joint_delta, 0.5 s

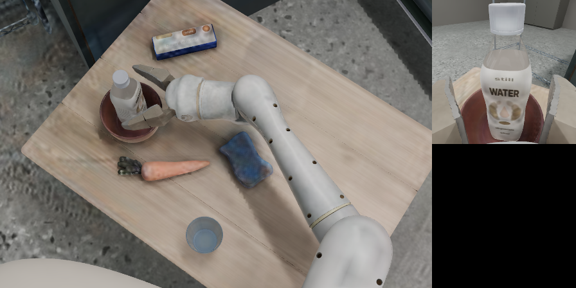R joints -7 81 78 56 1 53 -85, 596 280 137, -14 97 -20, 99 15 0, 100. Camera 158 -51 1311, 31 10 -94, 30 -96 0

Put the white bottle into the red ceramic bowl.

R445455499491524568515501
